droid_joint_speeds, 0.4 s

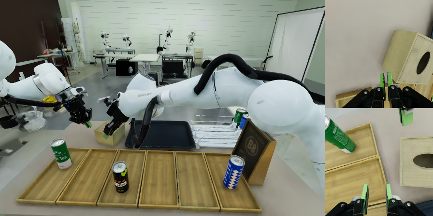R joints 14 45 45 -83 -9 143 -23, 495 241 121, -2 56 -83, 95 -24 -19, 31. L joints 10 12 -3 -113 -29 121 15, 599 389 99, 4 -40 -92, 11 -91 40, 8. Camera -85 -19 558, 90 1 -44, 2 -100 2

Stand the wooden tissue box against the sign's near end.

[-0.04, 0.23, -0.09, 0.45, 0.07, -0.33, -0.11, 0.56, 0.11, 0.18, -0.11, 0.23, -0.22, -0.12, 0.96, 1.00]
